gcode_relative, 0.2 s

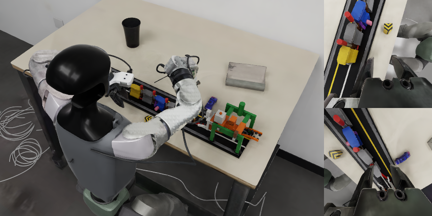R 372 -68 99, 24 10 -97, 86 -48 16, 36. L 253 120 66, 14 -43 -89, -95 -32 1, 41. Camera -354 -464 923, 56 39 -73, 57 -82 0

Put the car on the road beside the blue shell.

T1 G91 G1 X8.6 Y-8.4 Z-3.4 A1.1 B-1.3 C-4.2 S36.4
T2 G91 G1 X2.9 Y-24.6 Z-6.4 A0.1 B0.0 C0.0 S41.2
